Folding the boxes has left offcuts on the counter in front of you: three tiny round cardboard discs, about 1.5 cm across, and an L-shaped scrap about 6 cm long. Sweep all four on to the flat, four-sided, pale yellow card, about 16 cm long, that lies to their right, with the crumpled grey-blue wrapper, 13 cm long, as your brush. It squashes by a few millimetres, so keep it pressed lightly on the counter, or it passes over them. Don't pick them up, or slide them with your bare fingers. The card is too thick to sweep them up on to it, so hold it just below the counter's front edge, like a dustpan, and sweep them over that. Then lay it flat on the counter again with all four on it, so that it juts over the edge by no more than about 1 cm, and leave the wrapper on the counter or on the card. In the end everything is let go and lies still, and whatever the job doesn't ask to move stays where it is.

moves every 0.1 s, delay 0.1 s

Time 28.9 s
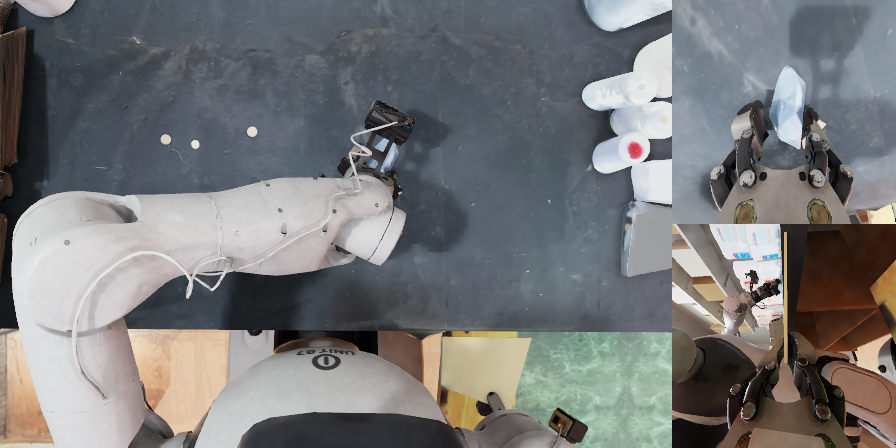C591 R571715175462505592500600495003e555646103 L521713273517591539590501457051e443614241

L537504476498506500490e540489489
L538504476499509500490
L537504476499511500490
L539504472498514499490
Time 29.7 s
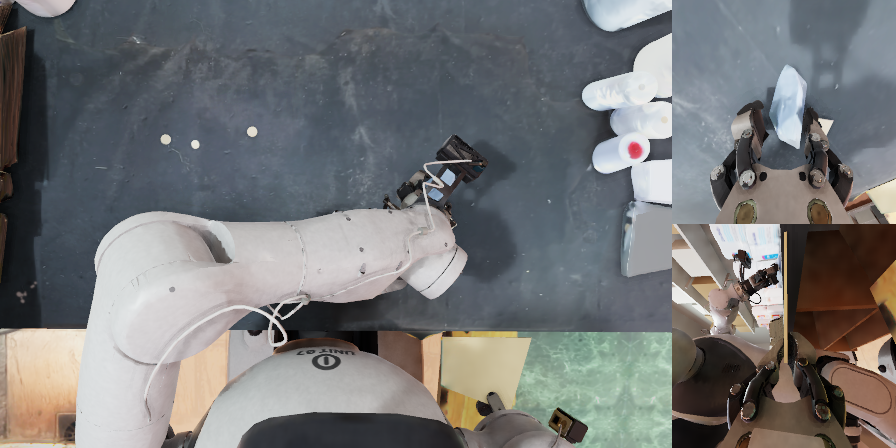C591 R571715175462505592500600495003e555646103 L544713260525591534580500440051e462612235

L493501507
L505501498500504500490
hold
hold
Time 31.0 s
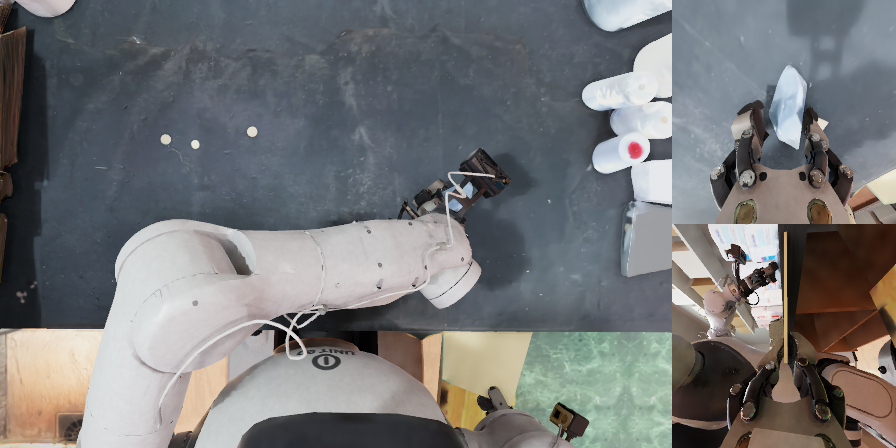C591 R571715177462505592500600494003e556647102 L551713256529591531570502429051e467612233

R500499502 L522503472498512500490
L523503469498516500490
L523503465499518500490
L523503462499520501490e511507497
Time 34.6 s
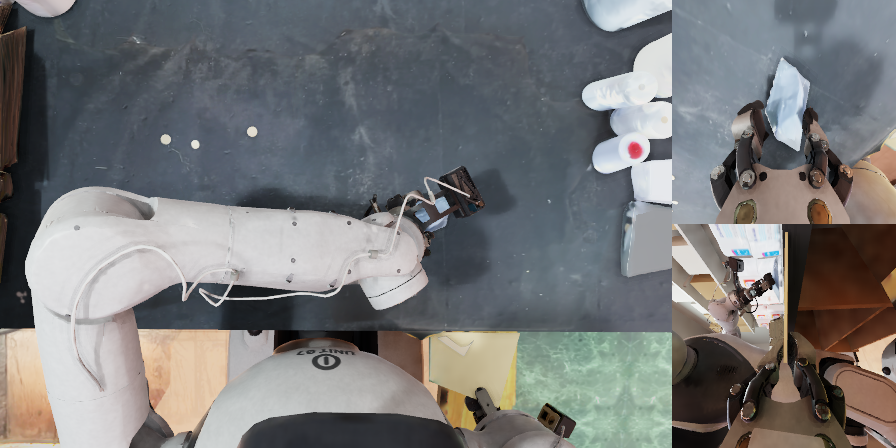C591 R565715177462504593500600495003e551645103 L536708252534592521553499415051e441619242

R498502500e508497499 L447498525502481500490
R497501500 L439499522502479500490
R497501500 L437499516501479500490
R497501501 L436499513500479500490e458487483
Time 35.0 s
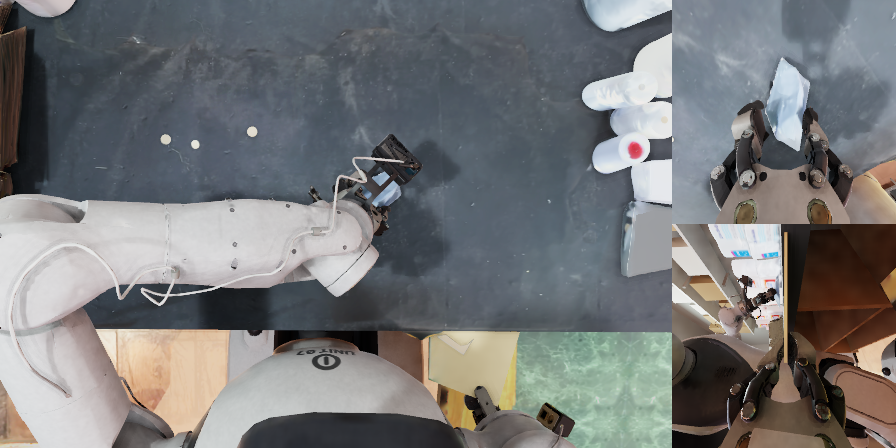C591 R565715177463505593500600495003e552645103 L514708261527591530575500433051e426615240

R497501501 L436499513500479500490e460484479
R497500500 L434498517502480501490
R497500500 L434499515502479500490
R497500500 L435499513501479500490e464490473
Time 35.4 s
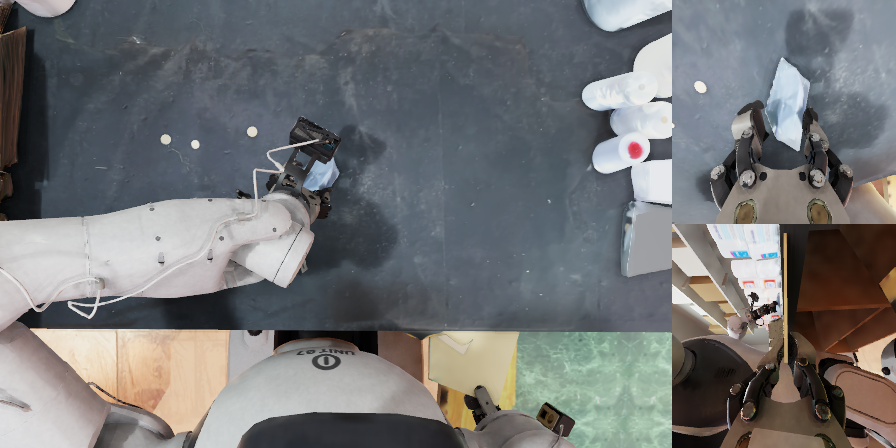C591 R565715177463505593500600494003e552645103 L488709266517592536591500458051e410612233

R497500500 L435499513501479500490e471484470
R497500500 L434497516502479501490
R497500500 L433498515501478500490
R497500500 L434498514501478500490e477492470
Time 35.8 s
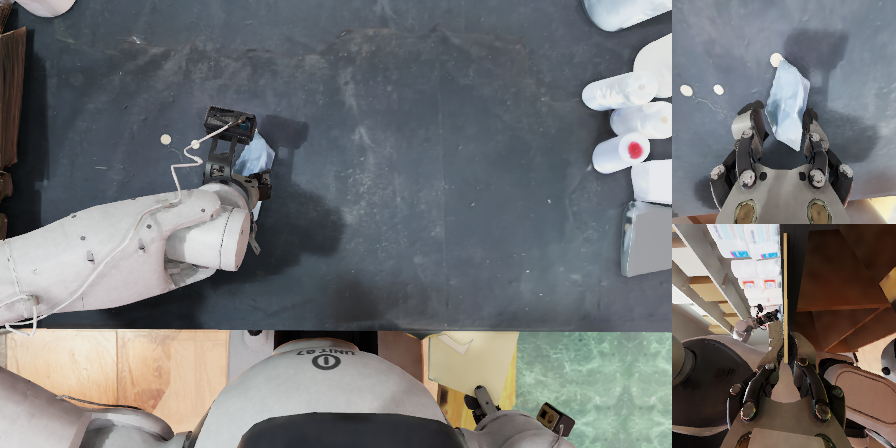C591 R565715177463505593500600494003e552645103 L462709271505592540599500486051e396609223

R497500500 L435498514501479500490e484487471
R497500500 L433496516502479501490
R497500500 L433497516502478500490
R497500500 L435498515501479500490e491493480
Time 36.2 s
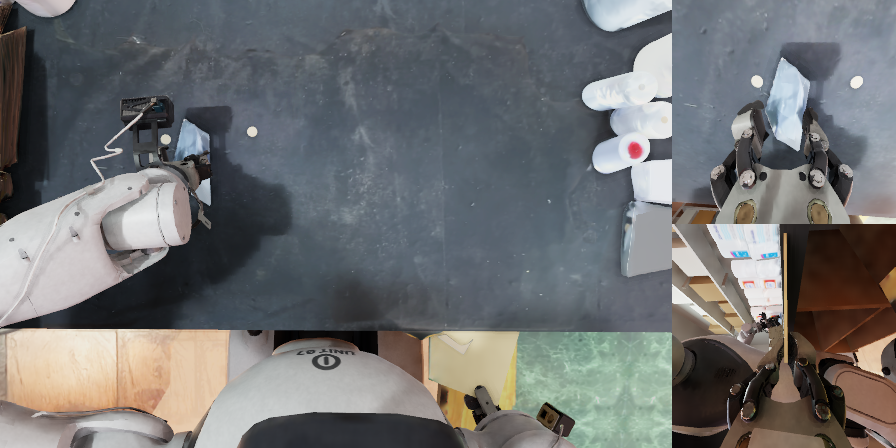C591 R565715177463505593500600494003e552645103 L437709276494592539599500516050e388607212

R497500500 L447498512501483501490e501487487
R497500500 L455496512502486502490
R497500500 L474503508502491501490
R497500500 L486509506501495500490e509493507
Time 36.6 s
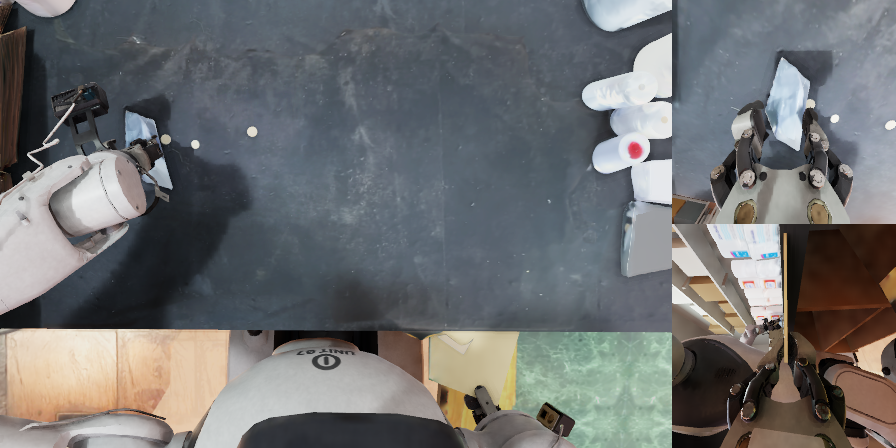C591 R565715177463505593500600494003e552645103 L418709280485592537593500537050e386606208

R497500500 L495512503e515489512
R497500500 L495510504
R497500500 L498505503
R497500500 L499502502
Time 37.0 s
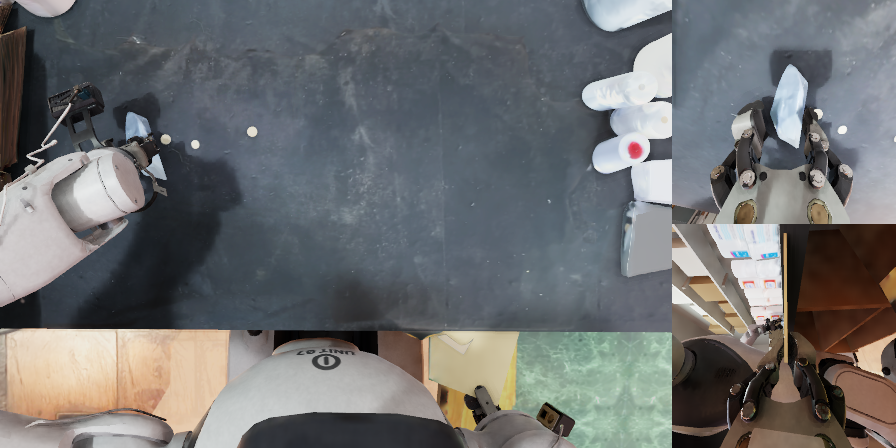C591 R565715177463505593500600494003e552645103 L417713281484592537592500539050e389604210

R497500500 L499501502
R497500500 L499501502
R497500500 L499501502
R497500500 L498501502
R497500500 L498501502
R497500500 L499501502
R497500500 L499501502
R497500500 L499501502
R497500500 L499501502
R497500500 L498501502
R497500500 L498501502
R497500500 L505501503
R497500500 L511501505501499500490
R497500500 L520502508e520492517
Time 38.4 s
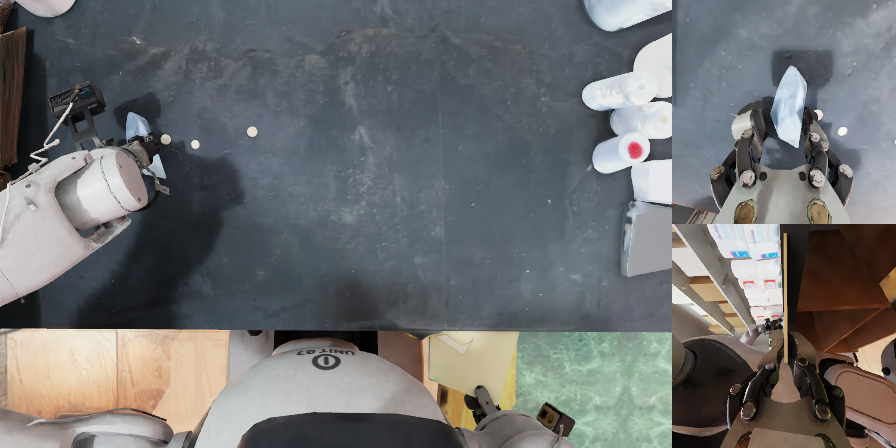C591 R565715177463505593500600494003e552645103 L417713281483591537591501541050e390604212

R497500500 L528502511501503499490e527489520
R497500500 L528502510500509500490
R497500500 L530502510499514499490
R497500500 L528502509499517499490
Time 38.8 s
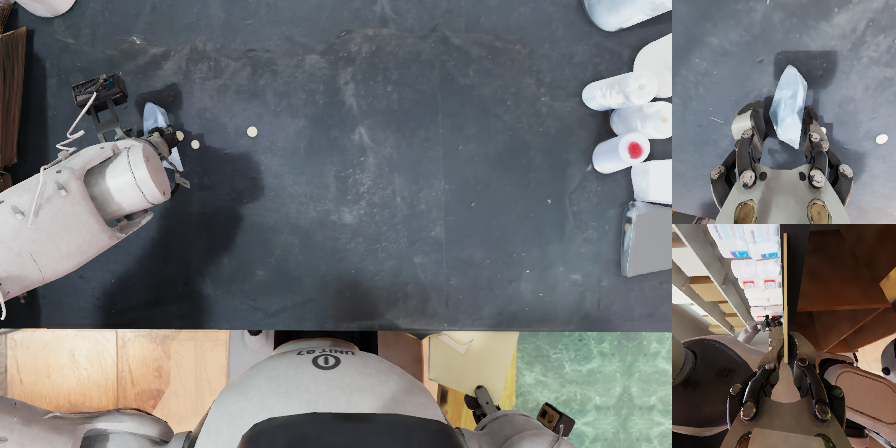C591 R565715177463505593500600494003e552645103 L425713286485591539594501534050e398601217

R497500500 L528502508499519499490
R497500500 L527502506499520499490e516494507
R497500500 L528502505500522499490
R497500500 L529502502500521499490
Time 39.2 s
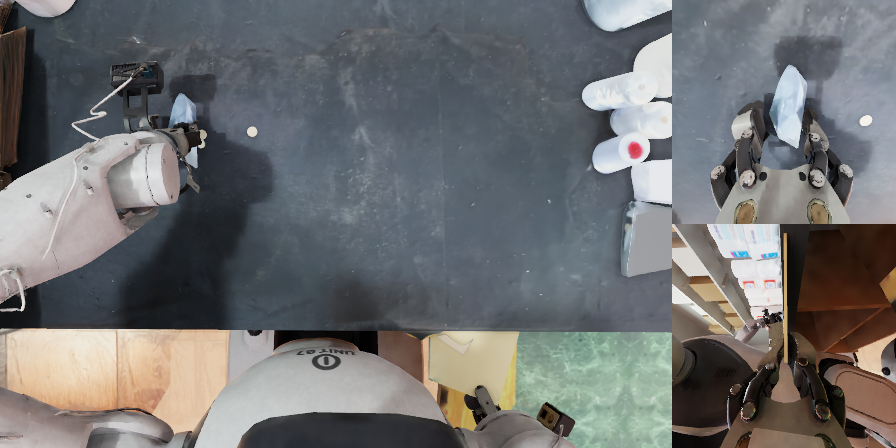C591 R565715177463505593500600494003e552645103 L436713289496591541600501507050e403599220

R497500500 L531502499499520499490
R497500500 L532502496499517500490
R497500500 L531502494499513500490
R497500500 L530503492499508499490
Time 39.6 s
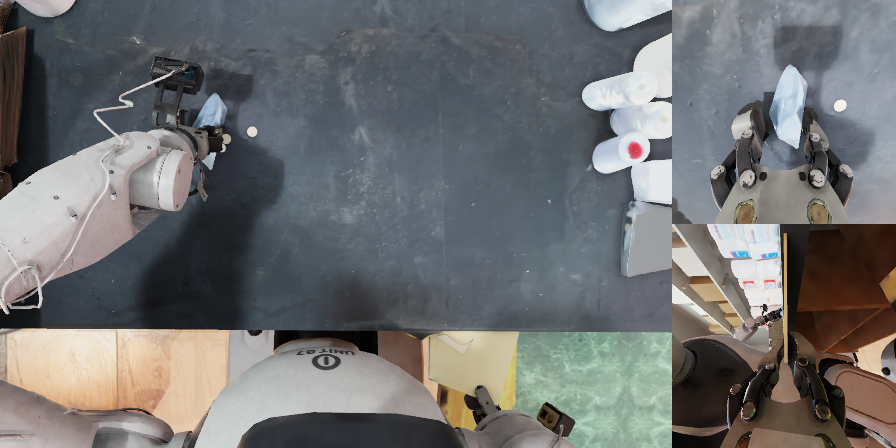C591 R565715177463505593500600494003e552645103 L447713289507591541598501482050e408598222

R497500500 L528502490499504499490
R497500500 L529502488499500500490
R497500500 L529503488499498500490
R497500500 L531503488499497499490
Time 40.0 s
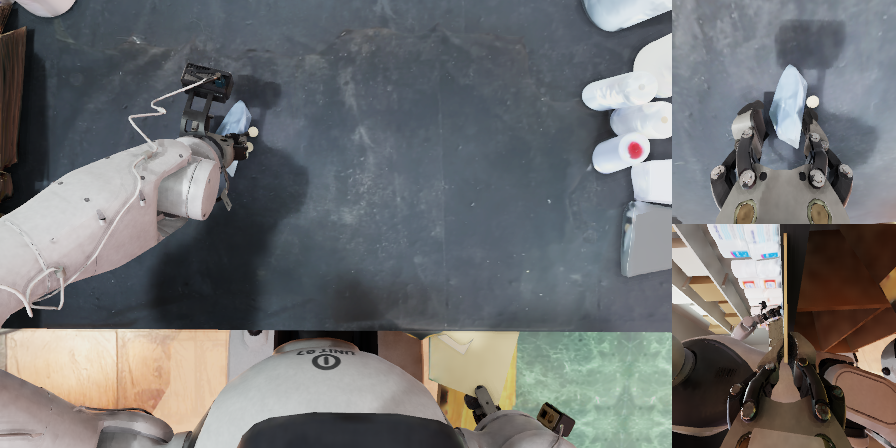C591 R565715177463505593500600494003e552645103 L457713287508591541598501479050e412597224

R497500500 L532502487499496499490
R497500500 L535502486499496500490
R497500500 L536503486499496500490
R497500500 L536503488
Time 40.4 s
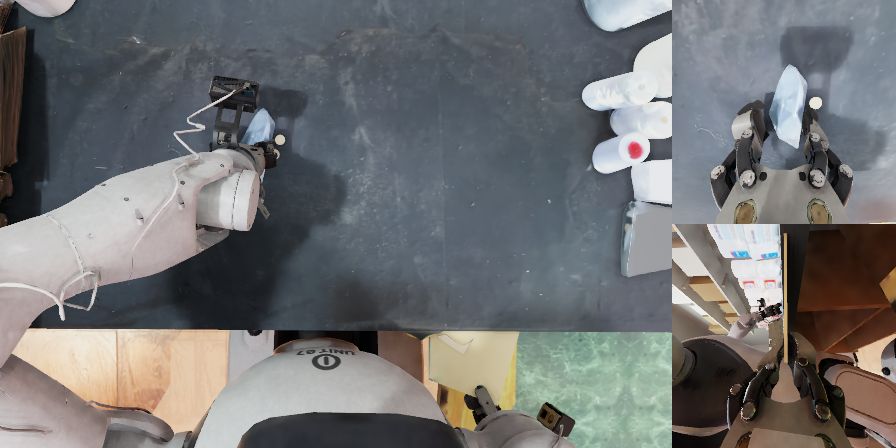C591 R565715177463505593500600494003e552645103 L468713283504591541599501488050e418598228

R497500500 L536503490
R497500500 L535503490499502499490e527499506
R496500500 L535503490499504499490e528497504
R496500500 L536502490499506499490
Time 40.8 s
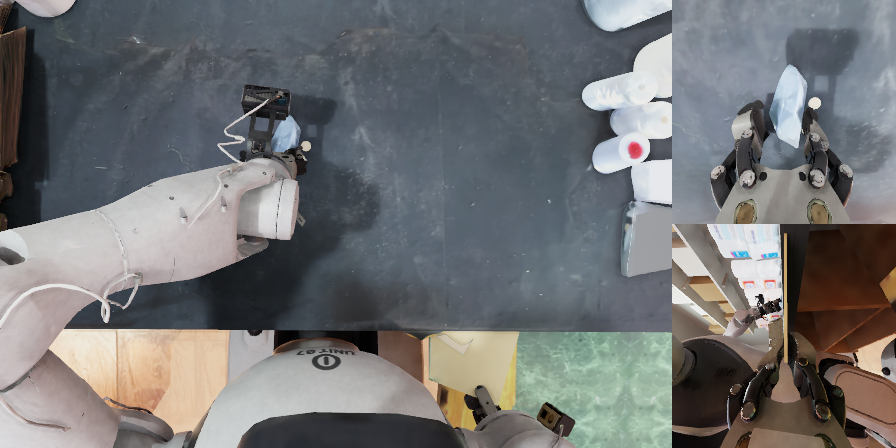C591 R565715177463505593500600494003e552645103 L480713280503591542599502489050e427599231

R497500500 L536502489499506498490
R497500500 L533503490499505499490
R497500500 L532503490499505499490e526499501
R496500500 L534503488499505499490e528498499
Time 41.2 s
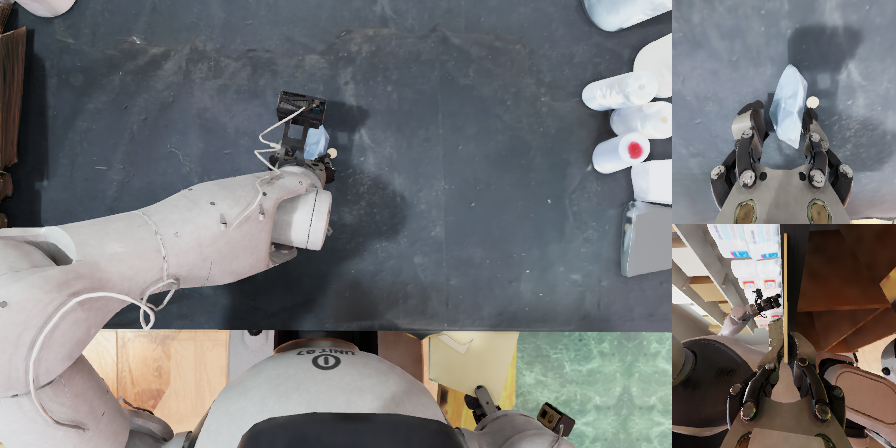C591 R565715177463505593500600494003e552645103 L491713278506591541598501483050e435599232

R496500500 L535502487499506499490
R497500500 L536502486498505499490
R497500500 L533503486498504499490
R496500500 L532503487499503499490
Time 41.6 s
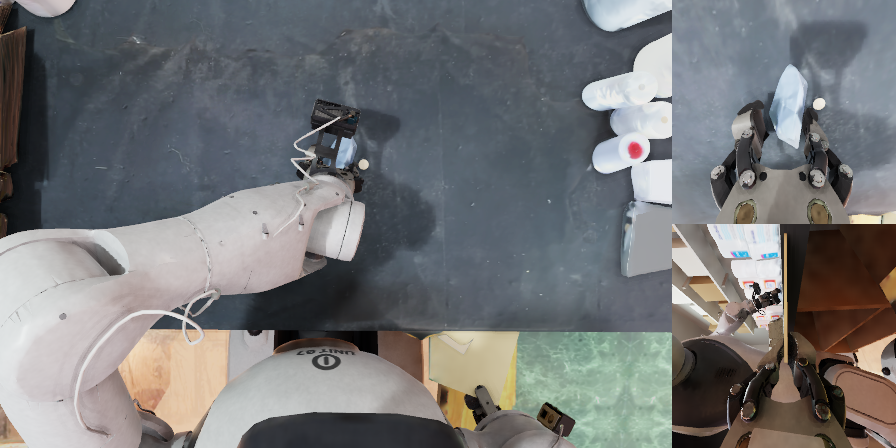C591 R565715177463505593500600494003e552645103 L503713274508591541597501477050e445599232

R496500500 L533503486499503499490e527501496
R497500500 L534503485499503499490e528500495
R497500500 L535503484499504499490
R496500500 L535503483498505499490
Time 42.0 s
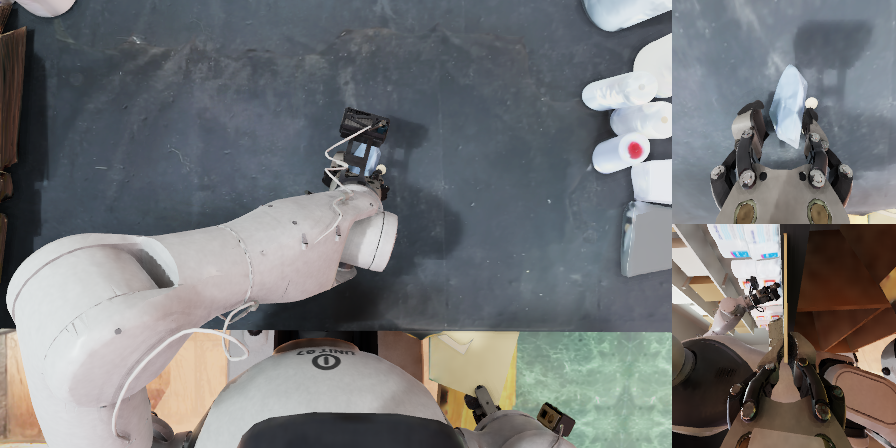C591 R565715177463505593500600494003e552645103 L514713271509591541597501475050e453600230

R496500500 L533503484498505499490
R497500500 L534503483499506499490
R497500500 L535503483499507499490
R496500500 L536503481498509499490
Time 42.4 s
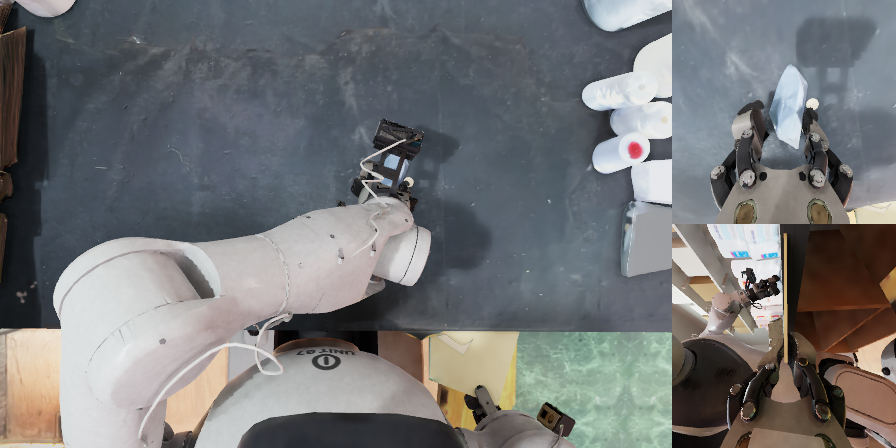C591 R565715177463505593500600494003e552645103 L525713267512591541595501469050e461602229

R496500500 L537503481498511500490
R497500500 L539503478498514500490
R497500500 L541503476498517499490
R496500500 L540503472498519499490e513511501
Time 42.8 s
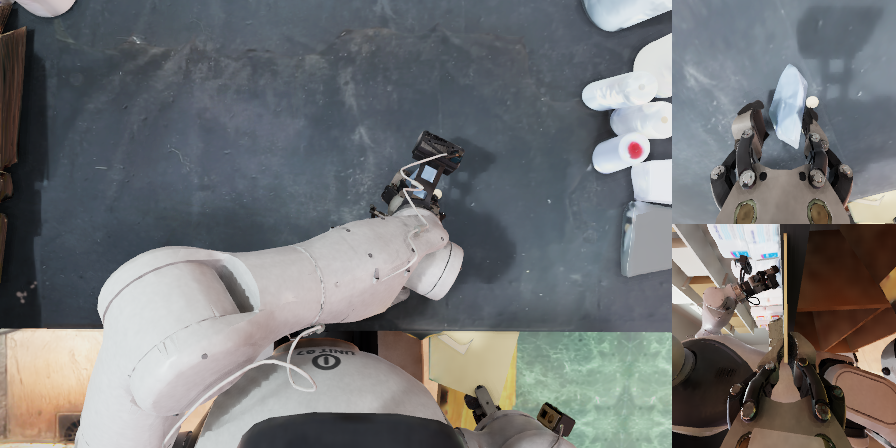C591 R565715177463505593500600494003e552645103 L538713262517591538589502455050e468604227

R496500500 L539503471498520499490e510513503
R497500500 L536503470498519499490
R497500500 L535503468498520500490
R496500500 L533503465498521500490
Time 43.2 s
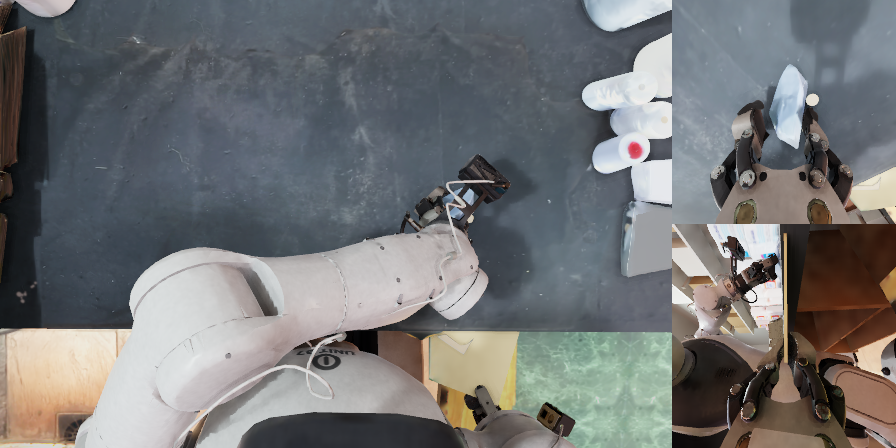C591 R565715177463505593500600494003e552645103 L552713253527591532574502433050e472607227

R496500500 L531503463498522500490e507513504
R497500500 L527503461498522500490e502518510
R497500500 L525503458497521499490
R496500500 L522504455496520500490
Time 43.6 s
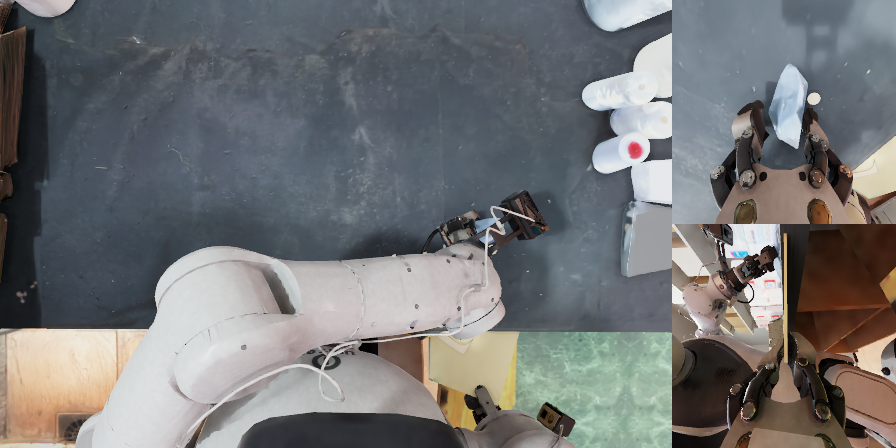C591 R565715177463505593500600494003e552645103 L563713242535591523550503414050e475612228

R496500500 L520503456497519500490e501527513
R497500500 L518504453497519500490
R497500500 L514504450496520500490
R496500500 L510504450496519500490
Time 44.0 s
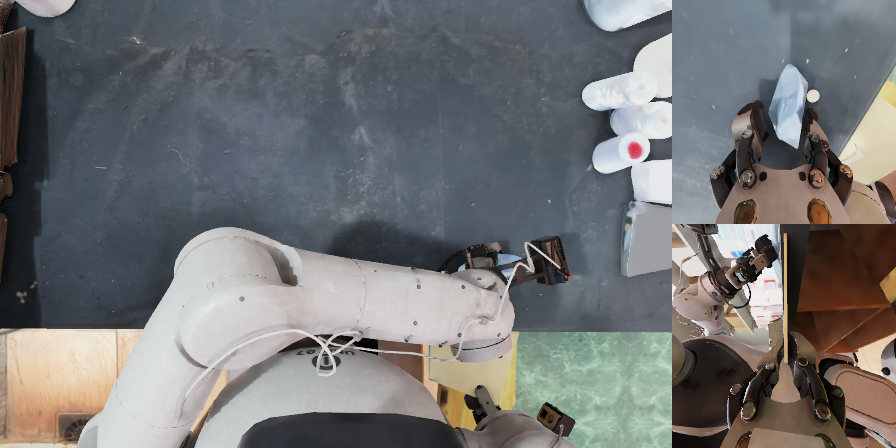C591 R565715177463505593500600494003e552645103 L570713228540591514525503403050e475621232

R496500500 L507504453497519501490
R497500500 L504504456497518501490
R497500500 L502504457495516501490
R496500500 L500504461497515501490
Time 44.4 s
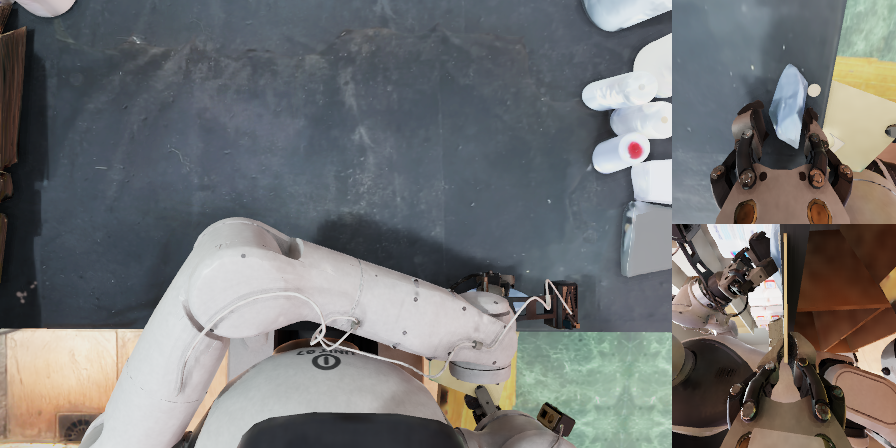C591 R565715177463505593500600494003e552645103 L573713215542591504502503400050e475633236

R496500500 L499503462497515501490
R497500500 L498503466496513501490
R497500500 L497503471496511501490
R496500500 L497503480497507501490
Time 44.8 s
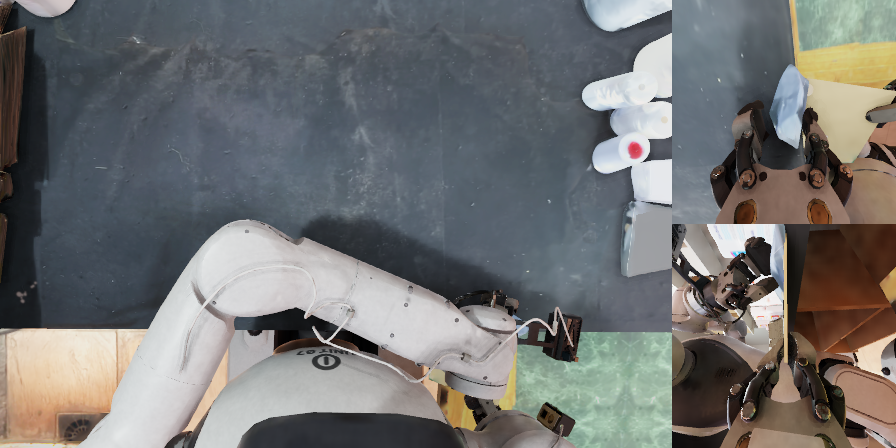C591 R565715177463505593500600494003e552645103 L574713206541591496485502401050e475644237

R496500500 L497503485498503501490
R497500500 L497495498
R497500500 L496486509
R496500500 L489485529501495500490e487464506
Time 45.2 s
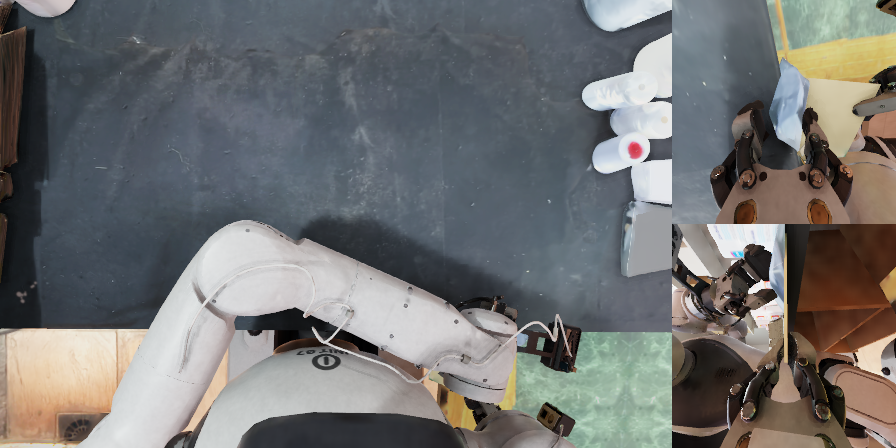C591 R565715177463505593500600494003e552645103 L572712202540591491480499402050e474643237

R496500500 L483487543502488500490e478468509
R497500500 L469494555502480500490
R497500500 L459497562502474499490
R496500500 L452500566501471500490e454474510
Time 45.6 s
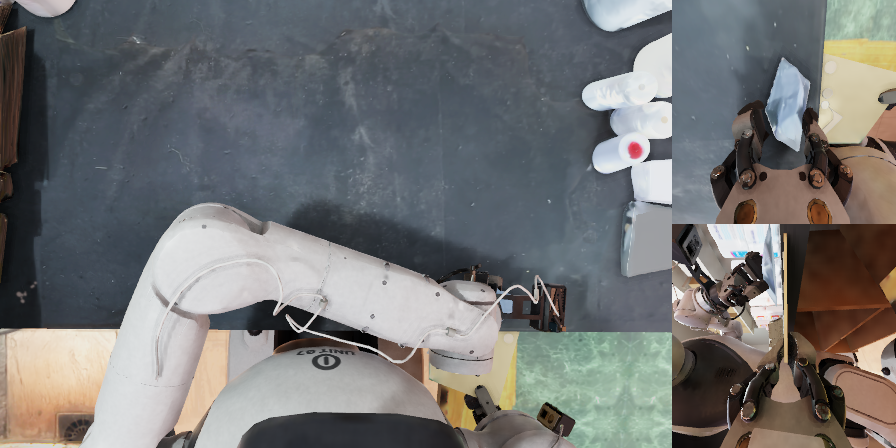C591 R565715177463505593500600494003e552645103 L563708220540591500500500400050e464633241

R496500500 L452500563500471500490e459469504
R497500500 L453498569503472500490
R497500500 L454498565502473500490
R496500500 L467499546501480500490e477484498
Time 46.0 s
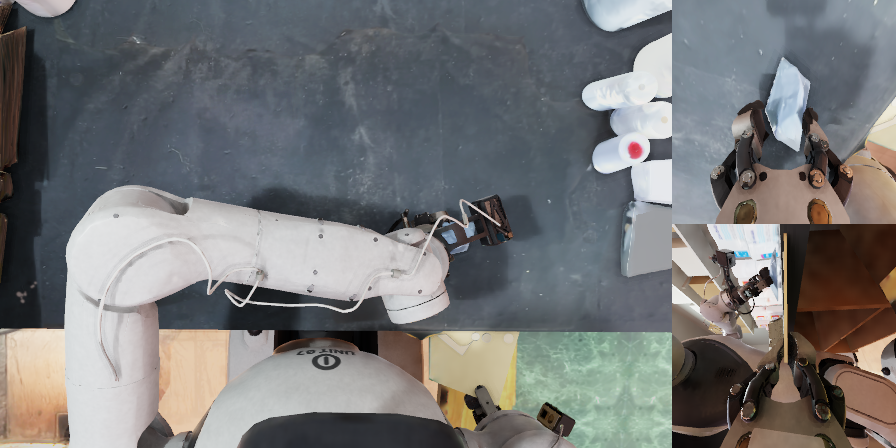C591 R565715177463505593500600494003e552645103 L545708245537592516540500408050e448625244

R496500500 L479499530500486499490e489482495
R497500500 L490497518502494500490
R497500500 L495498510
R496500500 L500498504
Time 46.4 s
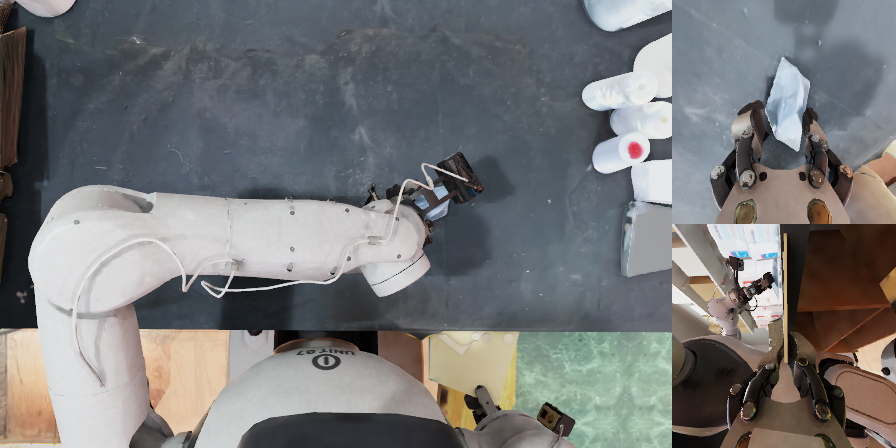C591 R565715177463505593500600494003e552645103 L537708255534592521554499416050e442621243

R496500500 L500498503
R497500500 L500498503
R497500500 L500499503
R497500500 L500499503
R496500500 L500499502
R496500500
R497500500
R497500500
R497500500
R496500500
R500500497 L500505500
R503500495 L500510500
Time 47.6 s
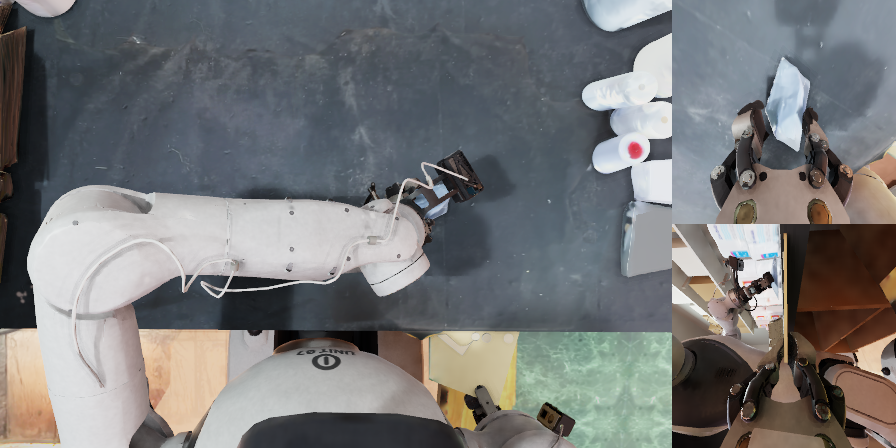C591 R565715177463505593500600495003e552645103 L537708256534591522554500416050e442621243

R508502491 L500514499
R511503488 L500515498e508498499
R510498491500498500498 L500510498499500500535e508494498
R509493495 L499503500500500501535
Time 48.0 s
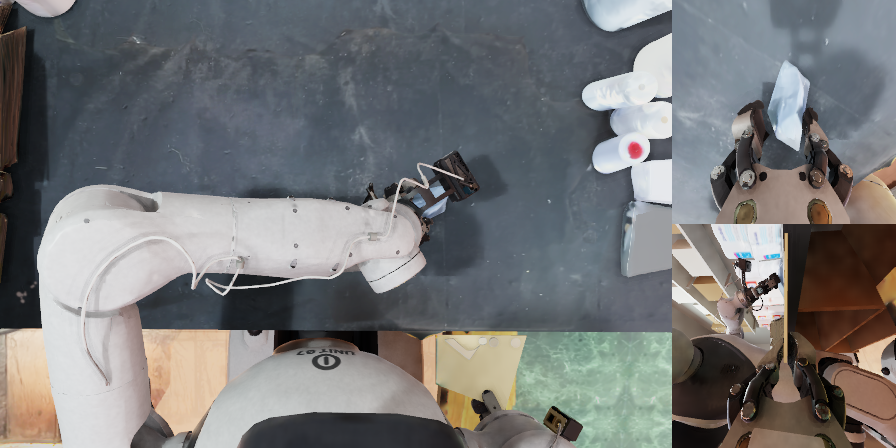C591 R569714175463503593500600496003e555645103 L537713256535591522555499416054e443622244

R506492498500499500498e497499500 L500500500500500501526
R504492500e494500500 L501501498500500500507
R503496507501499499498 L501501498
R502500512501497499498 L501501497e505493497
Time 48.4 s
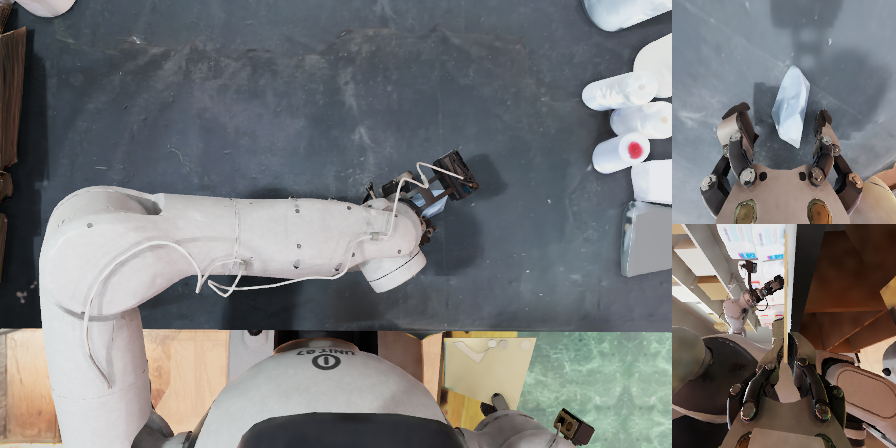C591 R572711176462502593500600497003e556644103 L537713257534591523555500417083e444620243

R502502522500494500498 L498494496e502487495
R504502529500492500498 L495486497
R504502533501492500498 L488469492
R504502533502492500498 L484454489
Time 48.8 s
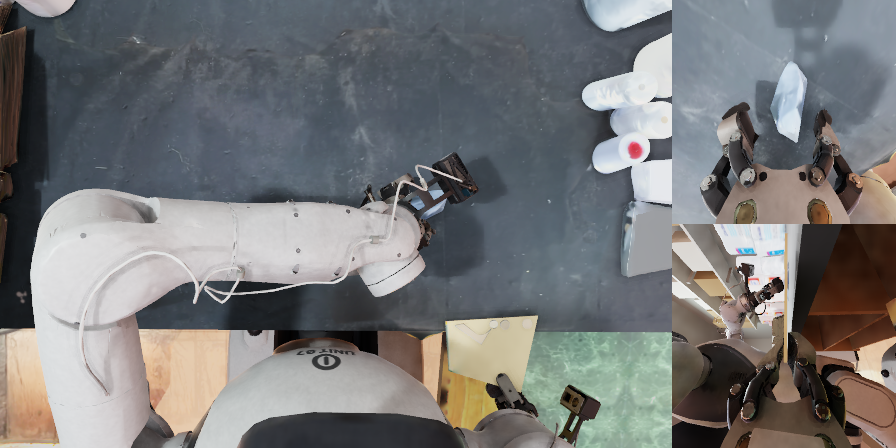C591 R573711186456502590500600498003e561649103 L535709255534592522555500416083e443615241

R503502529501493500498 L483446489e478456477
R503503525501493499498 L483447488e480454472
R501507514500496499498 L487460493
R500510505 L492474496
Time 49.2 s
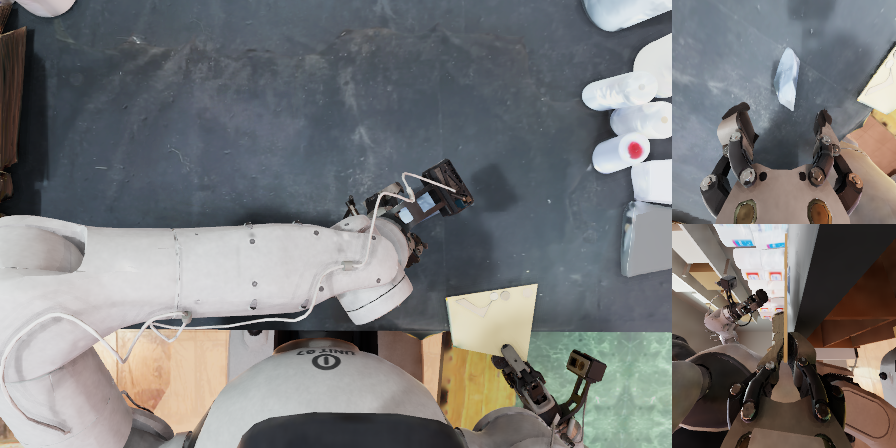C591 R575712197448500586500600500003e570656104 L528690251534592522555500417083e435602234

R500509499499500500514 L497489496
R499505498499499501514 L500495498e501491493
R499503498499499500511 L501499498e503493495
R499503498
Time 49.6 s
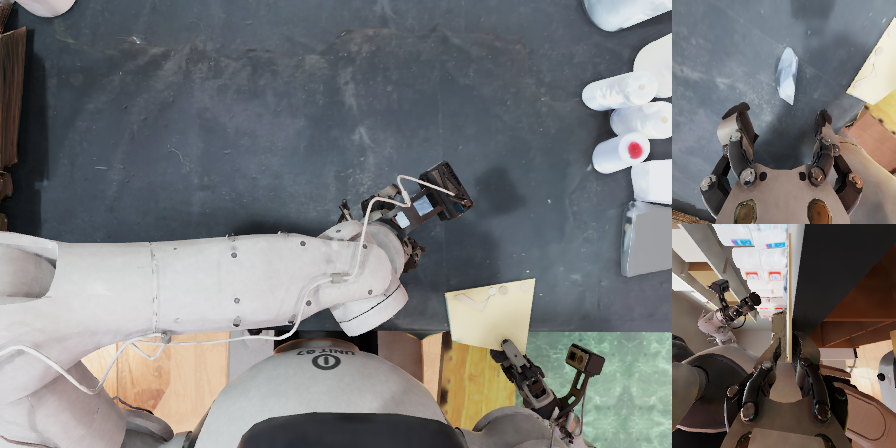C591 R575713198448500585500600501014e571658104 L527686250534591522555500416083e432598231

R499503498
R499502498
R500502498
R501502491
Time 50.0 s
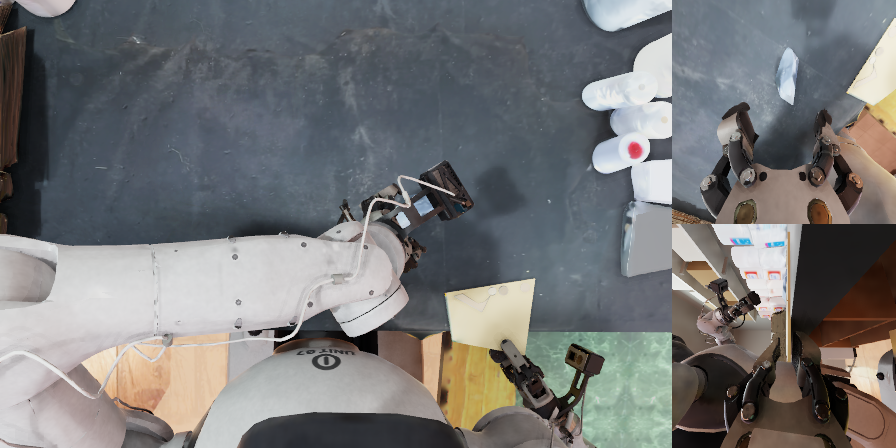C591 R575714198448500585501600500015e571658104 L527686250534591522555500416083e433597230

R501501483
R502501475
R502502469 Le505490492
R498502478 Le506488490
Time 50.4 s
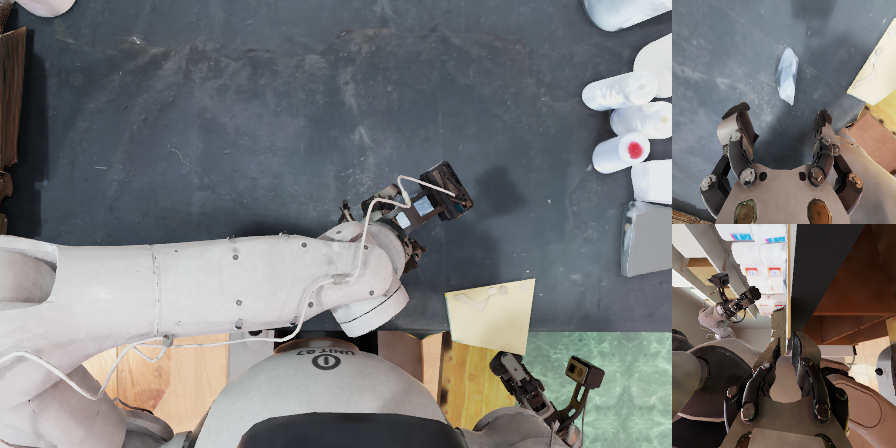C591 R575714191447500585501600501015e570655104 L527686249534591522555499416083e433597230

R493502489 L498499502
R494500496500500500485
R497500499500500501485
R500499500500500500493
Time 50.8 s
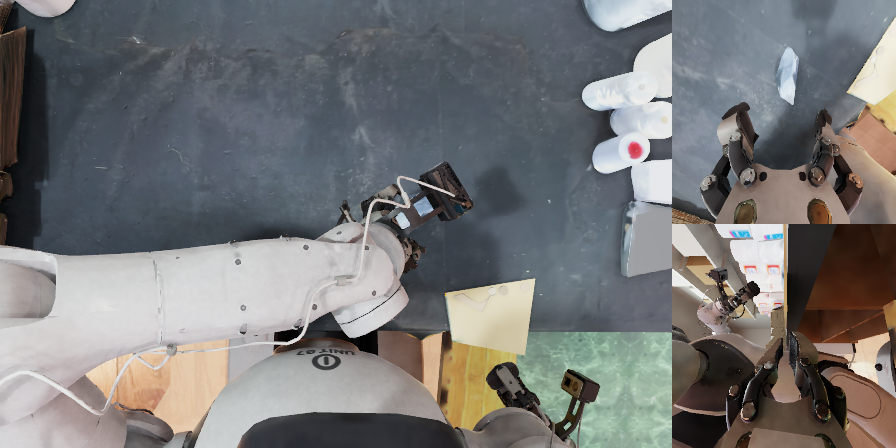C591 R574714186447501585500600500004e568653103 L527686249534591523555500416083e434595228

hold
hold
hold
hold
